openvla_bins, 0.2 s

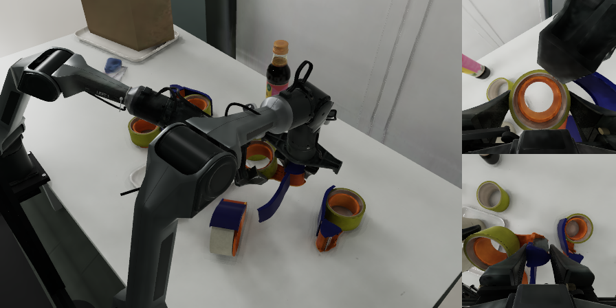R 141 28 856, 6 51 86, 86 41 -31, 40. L 55 12 899, 64 34 69, 17 81 -56, 99. Camera 749, 0 -73 -69

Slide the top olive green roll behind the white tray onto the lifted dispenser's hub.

128 128 128 128 128 128 0 121 126 122 128 128 128 255
